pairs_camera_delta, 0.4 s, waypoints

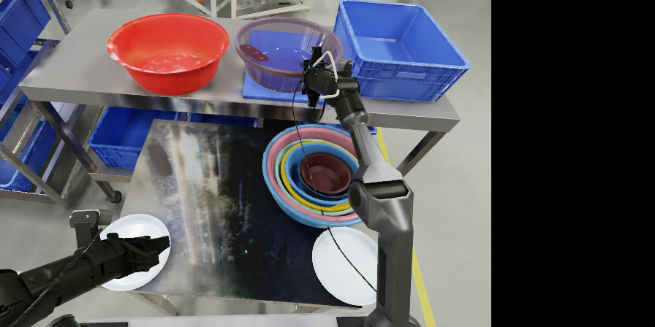R 179 -274 780, -20 -48 85, -5 -87 -50, 39. L -175 150 482, 48 -6 88, -87 12 48, 37. Camera 701, 4 -60 -80

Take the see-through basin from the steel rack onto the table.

R: position x=+1 y=+0 z=-3 rotation rx=-0.1 ry=+0.0 rz=+0.0 grip=-39 | L: position x=+0 y=+0 z=+0 rotation rx=+0.1 ry=+0.0 rz=+0.0 grip=+1
